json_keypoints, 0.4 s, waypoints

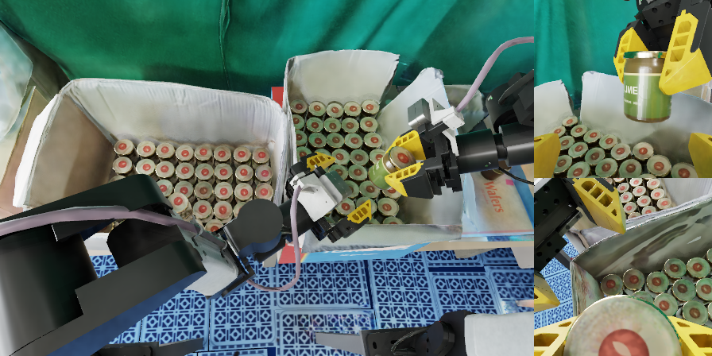R 276 -225 481, 15 79 -60, 94 -30 -16, 47. L 258 -148 461, 52 -85 5, -85 -52 -6, 84. Camera 53 5 888, 46 -5 -89, -5 -100 3
{"right": {"points": [258.5, -319.9, 552.6, 244.6, -215.4, 486.3, 307.9, -235.3, 475.7]}, "left": {"points": [195.8, -45.4, 454.7, 213.5, -175.0, 457.6, 302.3, -120.8, 464.3]}}

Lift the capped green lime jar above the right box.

{"right": {"points": [258.5, -293.0, 555.4, 247.7, -189.6, 488.3, 304.4, -207.4, 478.8]}, "left": {"points": [195.7, -45.3, 454.5, 214.0, -174.6, 457.4, 301.8, -120.9, 464.0]}}
